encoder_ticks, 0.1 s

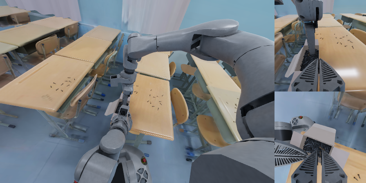R joints 47 -32 -114 -98 52 -59 48, 443 -97 59, -16 7 -98, 98 -10 -17, 13. L joints 82 1 44 -138 16 58 10, 380 -104 55, 73 -34 -60, -43 -90 0, 2. Base. Head -18 48. Camera 54 8 613, 63 -29 -72, -25 -95 16
2581,1681,752,932,2639,1374,2589,13,2979,2060,2550,474,2233,2713,2162,2,0,0,2048,1846,2589

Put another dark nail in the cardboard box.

2583,1680,751,925,2637,1375,2589,14,2979,2060,2550,474,2233,2713,2162,0,0,0,2048,1846,2588
